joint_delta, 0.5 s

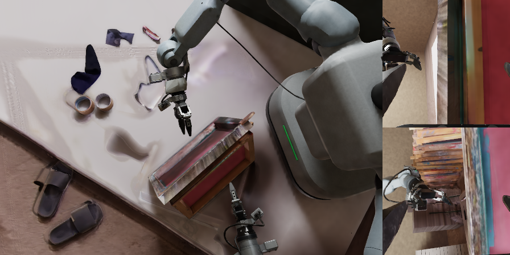R joints 17 25 -82 85 121 -41 -44, 456 -135 416, 10 95 -30, 14 -31 -94, 100. L joints -41 -48 135 -90 39 -31 -60, 360 90 368, -10 -95 -29, -13 31 -94, 100. Camera 507 61 1455, -7 -21 -98, -95 32 0

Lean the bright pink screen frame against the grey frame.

done
